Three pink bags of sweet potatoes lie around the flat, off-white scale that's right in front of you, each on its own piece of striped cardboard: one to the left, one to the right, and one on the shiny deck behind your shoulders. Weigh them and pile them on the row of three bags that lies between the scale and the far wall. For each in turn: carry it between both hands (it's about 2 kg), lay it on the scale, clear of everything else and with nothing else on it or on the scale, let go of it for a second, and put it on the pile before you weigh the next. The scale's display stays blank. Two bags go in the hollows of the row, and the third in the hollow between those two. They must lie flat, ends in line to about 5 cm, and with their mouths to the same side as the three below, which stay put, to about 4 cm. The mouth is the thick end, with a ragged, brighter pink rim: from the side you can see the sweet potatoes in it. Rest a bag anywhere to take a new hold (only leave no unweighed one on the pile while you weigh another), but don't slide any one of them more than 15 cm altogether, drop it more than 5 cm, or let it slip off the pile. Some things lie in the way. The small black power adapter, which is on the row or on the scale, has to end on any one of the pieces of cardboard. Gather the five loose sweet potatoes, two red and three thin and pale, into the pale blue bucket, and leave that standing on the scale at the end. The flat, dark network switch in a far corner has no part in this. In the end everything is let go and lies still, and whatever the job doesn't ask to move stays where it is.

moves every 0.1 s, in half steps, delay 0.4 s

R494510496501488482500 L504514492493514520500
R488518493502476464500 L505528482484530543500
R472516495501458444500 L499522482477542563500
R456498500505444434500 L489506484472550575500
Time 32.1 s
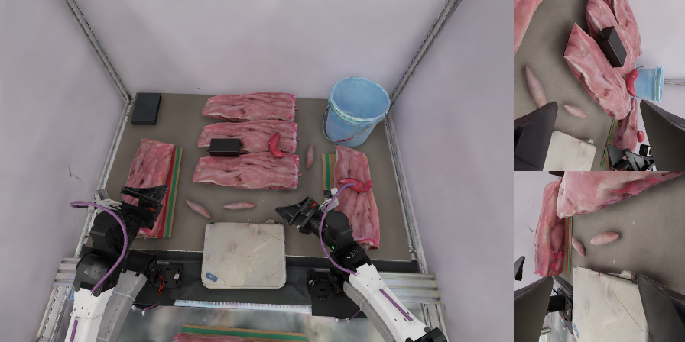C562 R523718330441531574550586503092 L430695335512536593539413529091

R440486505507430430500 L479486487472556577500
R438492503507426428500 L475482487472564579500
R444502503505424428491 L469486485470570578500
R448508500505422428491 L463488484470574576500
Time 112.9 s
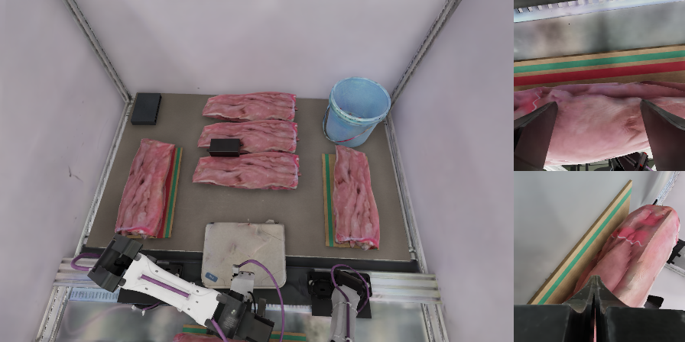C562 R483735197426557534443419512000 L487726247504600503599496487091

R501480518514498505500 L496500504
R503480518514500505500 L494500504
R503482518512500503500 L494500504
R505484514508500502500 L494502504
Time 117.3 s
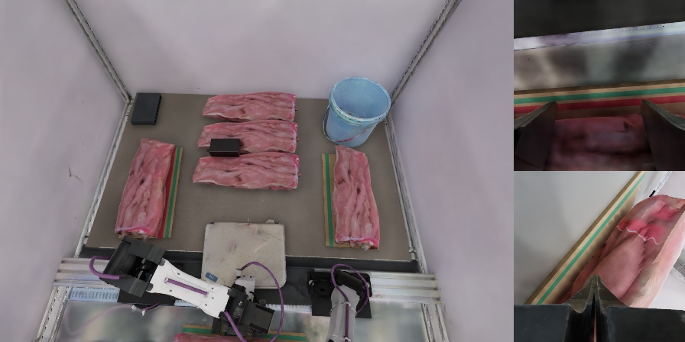C562 R483737205426552542443418501000 L487743244502599486599497489091

L500496490
L500496490
L500496490
L500496490
L500496490
L500496490
R502494540522504491500 L498482452480508497500
R502488576539508486500 L498468416462514496500
R497466604559508483500 L500438378444520493500
R494444630577510480500 L500406340425528490500
R488420623579506486500 L506376332421528484500
R484396617582504492500 L512346323415530480500
R482378617586502494500 L511324321413530478500
R480358617588500496500 L511302319409530476500
R480352623590500494500 L510292325409528476500
R480348631592500492500 L506284332411528476500
R477336637590498492500 L500278340409526476500
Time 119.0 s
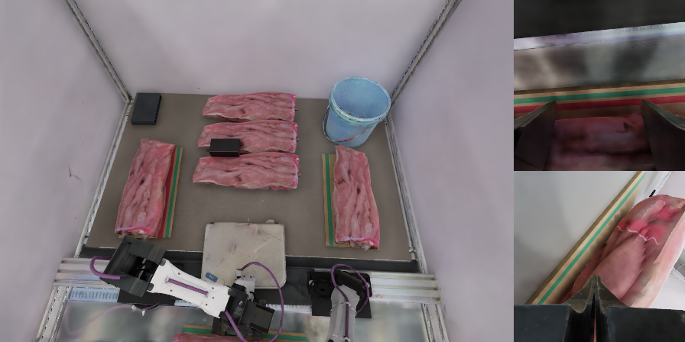C562 R484737205426552543442418501000 L488743244501599485599497489091

R475324643586498492500 L497272348409526476500
R474314657586498492500 L491276364409524476500
R472310668586498490500 L486282377411522476500
R471314686590500488500 L483286391413522474500
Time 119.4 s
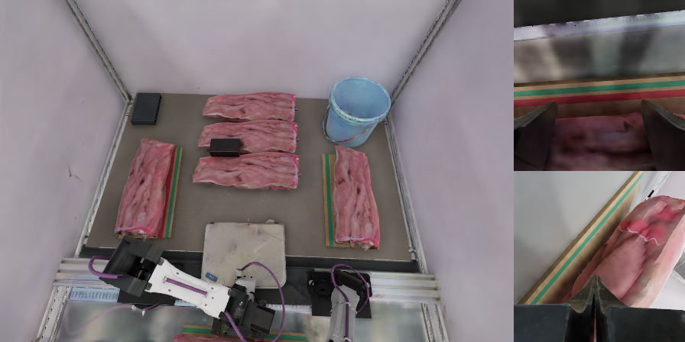C562 R484736205426552543441419498000 L487741243501599486599498488091

R470318700593502485500 L483288403415524474500
R472322716595508485500 L482298415417528474500
R475326727597512483500 L480306423419530474500
R481328735594518487500 L477324431423534482500
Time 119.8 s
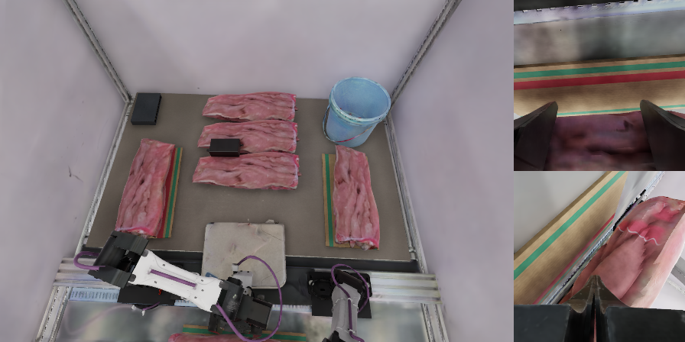C562 R484727209426554540439421493000 L486731247504599485600495492091

R488326741592524490500 L471338435425538490500
R494328741588528494500 L469342435426540498500
R500330740584532496500 L461350436424542502500
R508340740584532494500 L459358436424538508500
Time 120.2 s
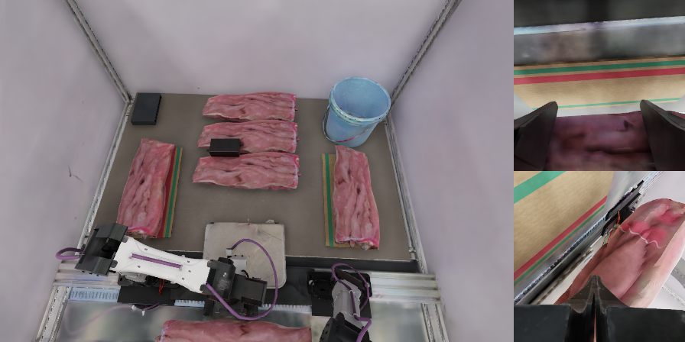C562 R483721219428556541435425488000 L484725257505599485600494495091

R516348740584532492500 L457366434422536512500
R523360737586532490500 L455378434425532516500
R529368737585530486500 L453384432427528518500
R535378737587528482500 L449392432429526519500
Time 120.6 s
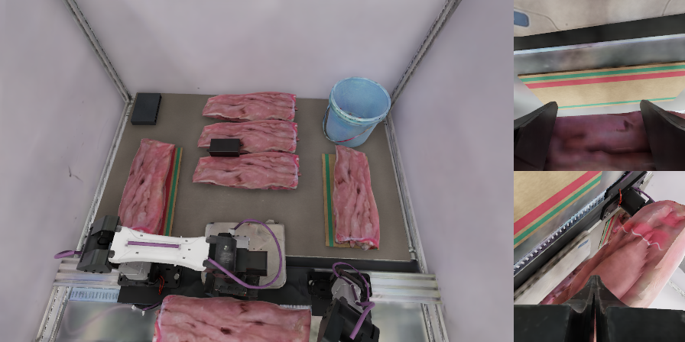C562 R482715232433557547432427491000 L485718269504599487599495488091

R537382734589528478500 L443400433429524521500
R529394729587530476500 L429410429431524525500
R523404721587532472500 L416420426431524531500
R516412713583534474500 L396436417430522539500
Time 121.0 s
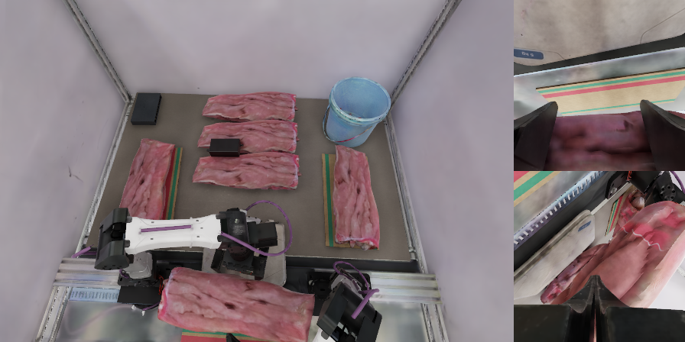C562 R483713246439558554430428497000 L490716283503599488598495479091

R514416708579534474500 L380450410428520548500
R513426698579534474500 L369462396426516552500
R513434690581534474500 L362470386427516558500
R518442673583530474500 L360478369425512560500
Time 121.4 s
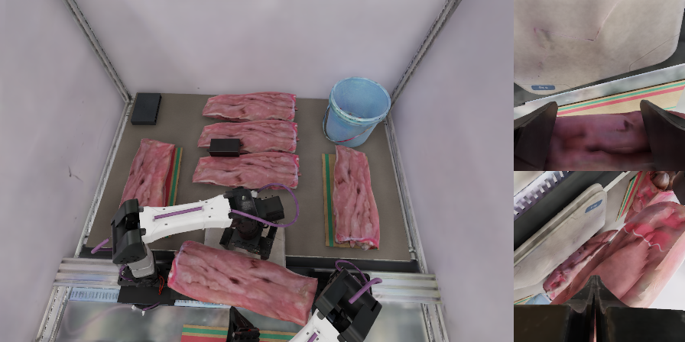C562 R483716263450559563426433503000 L495717299506599491594491467091

R524446663583524474500 L357480355423506564500
R531436647583518472500 L352470341423500568500
R537424636583514472500 L350458331423496572500
R542424630575514468500 L348450333426496576500
